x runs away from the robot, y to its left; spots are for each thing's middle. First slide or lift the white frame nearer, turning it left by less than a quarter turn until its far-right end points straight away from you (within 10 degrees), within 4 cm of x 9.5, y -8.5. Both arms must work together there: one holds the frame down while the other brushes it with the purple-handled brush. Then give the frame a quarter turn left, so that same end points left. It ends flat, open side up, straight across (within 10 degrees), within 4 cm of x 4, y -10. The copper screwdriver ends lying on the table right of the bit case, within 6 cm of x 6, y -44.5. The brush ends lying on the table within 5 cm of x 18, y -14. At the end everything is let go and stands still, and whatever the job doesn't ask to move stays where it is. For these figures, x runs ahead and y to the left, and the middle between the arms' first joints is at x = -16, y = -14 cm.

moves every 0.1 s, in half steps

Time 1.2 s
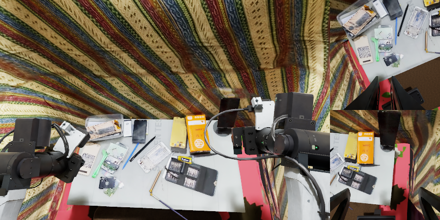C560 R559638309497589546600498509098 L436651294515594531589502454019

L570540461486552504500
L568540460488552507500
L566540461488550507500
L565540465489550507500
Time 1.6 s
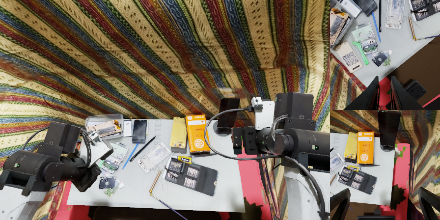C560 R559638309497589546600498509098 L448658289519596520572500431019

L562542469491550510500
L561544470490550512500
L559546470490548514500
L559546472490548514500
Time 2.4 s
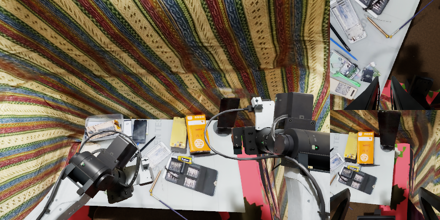C560 R559638309497589546600498509098 L469670280515599505530500405019

L554546473495548515500
L554546473497550518500
L555548471497550518500
L554550473499550518500
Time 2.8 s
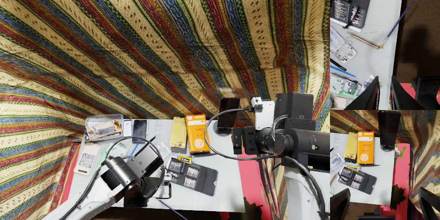C560 R559638309497589546600498509098 L480678275508600500501500400019

L556550475500548515500
L559552476500546513500
L540536485502534509500
L542538486502532507500
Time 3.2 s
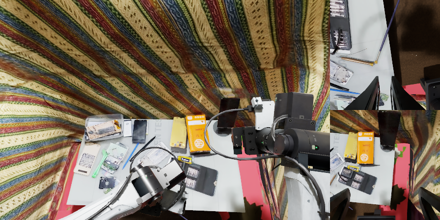C560 R559638309497589546600498509098 L489686271502600499478500402019

L544540484503532505500
L535534488501526504500
L538542484500528506500
L540546485501528504500
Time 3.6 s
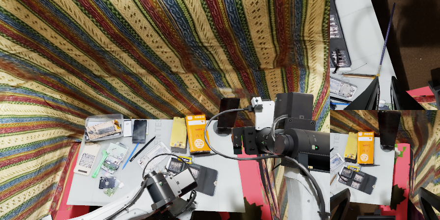C560 R559638309497589546600498509098 L496692269501600500465501406019

L531536488501522504500
L532538485499522504500
L529534488499520504500
L524532489499518504500
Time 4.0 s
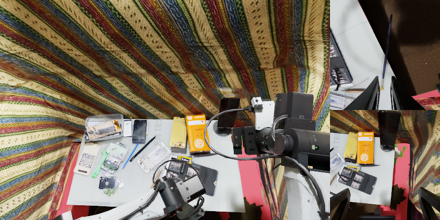C560 R559638309497589546600498509098 L501698267501600501455501410019

L522530488499518504500
L521524492499516504500
L519522491499514504500
L512518493499510504500
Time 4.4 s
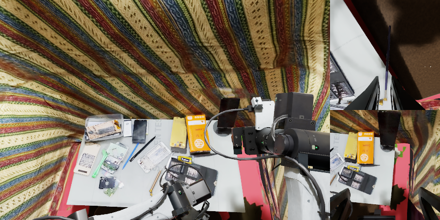C560 R559638309497589546600498509098 L505702266501600501450501413019

L509514492499510504500
L508510494499508504500
L507514492498508506500
L507514492498508506500
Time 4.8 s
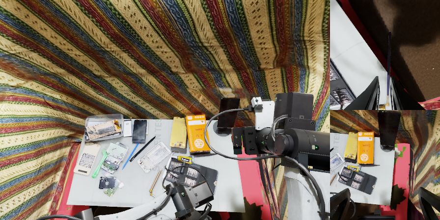C560 R559638309497589546600498509098 L507704265501600501447501415019

L506514493498508506500
L506512493499508504500
L504508495499506504500
L499504496498504506500
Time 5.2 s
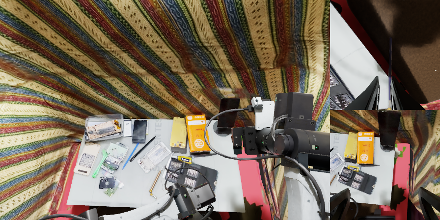C560 R559638309497589546600498509098 L508706264502600501445502417019

L495504496498504506500
L495504496498504506500
L493504496498502506500
L493504496496502507500
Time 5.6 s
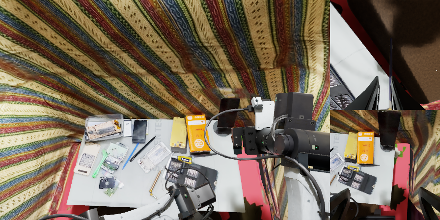C560 R559638309497589546600498509098 L509706265502600501444502417019

L493504496496502505500
L493502496498502506500
L493500496
L495500496
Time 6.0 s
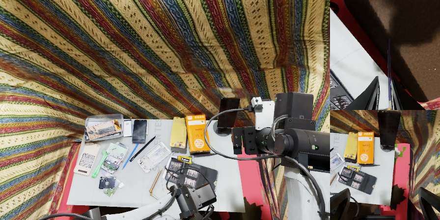C560 R559638309497589546600498509098 L508706264499600501443500417019

hold
hold
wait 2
L504500495
L507502492500498500500
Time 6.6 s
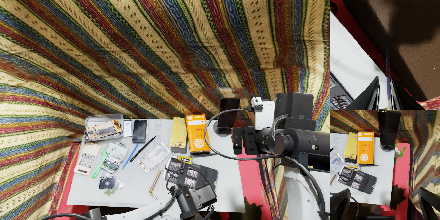C560 R559638309497589546600498509098 L508706264499600500443500418019

L510504486500496500500
L513504485500494500500
L510504486500492500500
L509502490501490498500
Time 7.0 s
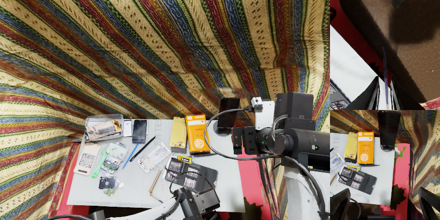C560 R559638309497589546600498509098 L510707261498600500443499418019

L504504495501492498500
L502506499501492498500
L502510501501494498500
L502514501
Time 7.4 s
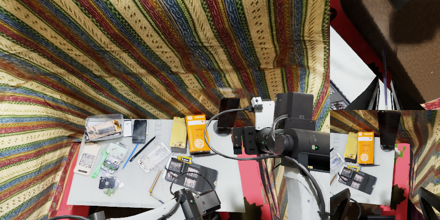C560 R559638309497589546600498509098 L510707261499600501444500417019

L500516500
L498518499
L496520499
L494522498
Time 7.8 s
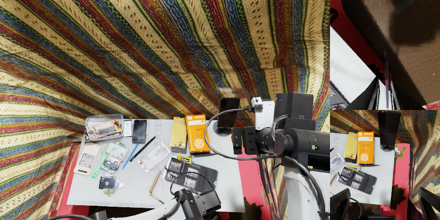C560 R559638309497589546600498509098 L511708261499600501444500417019

L494522498
L494520498
L494520498
L494520498
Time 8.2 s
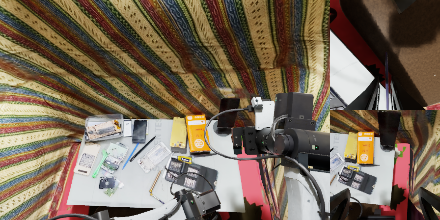C560 R559638309497589546600498509098 L511709261499600501444500417019

L494520498
L494520498
L494518498
L492518498
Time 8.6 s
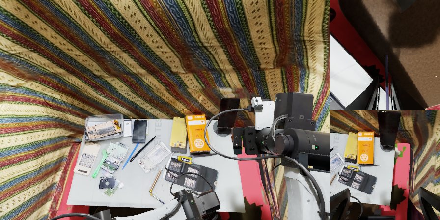C560 R559638309497589546600498509098 L511711261499600501444500417019

L492516498
L492518498
L494516498
L494514498
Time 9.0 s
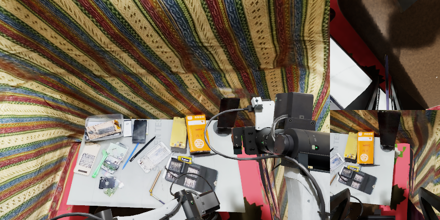C560 R559638309497589546600498509098 L511712261499600501444500417019

L492512498
L492510498
L492510498
L494508498
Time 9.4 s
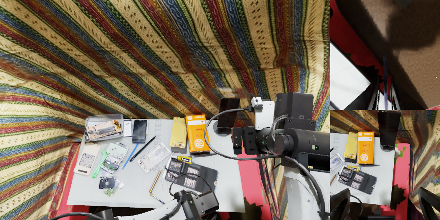C560 R559638309497589546600498509098 L510713261499600501445500417019

L498504499
hold
hold
hold
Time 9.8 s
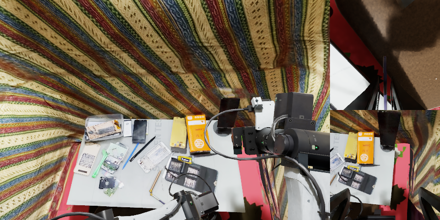C560 R559638309497589546600498509098 L510713261499600501446500416019

hold
R500500500499500502460 L500498500500500500482
R500500500499500502460 L500498500500500500482
R498500499499500502460 L500498500500500500495
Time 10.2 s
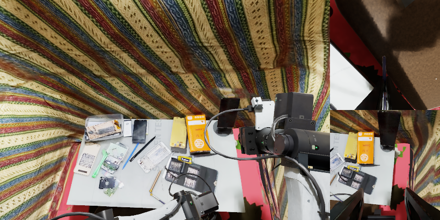C560 R559638309497589546600498509055 L510713261499600501446500416005

R498500501499498502461
R498500499499500502470
R498500499499500502489
L500496500
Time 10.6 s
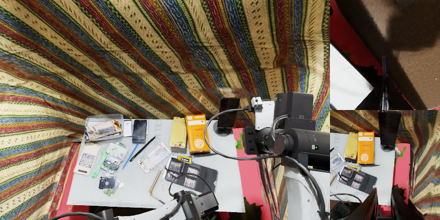C560 R558638309497589546600499509021 L510713261499600501446500416005

L500494500
L500488500
L500482500
L499468502
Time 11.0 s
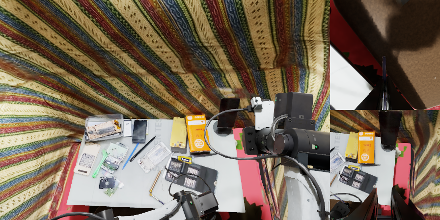C560 R558639309496589546600499509021 L510713261498600500446499416005

L501456504
L500434508
L498414512
L481402521500492494496
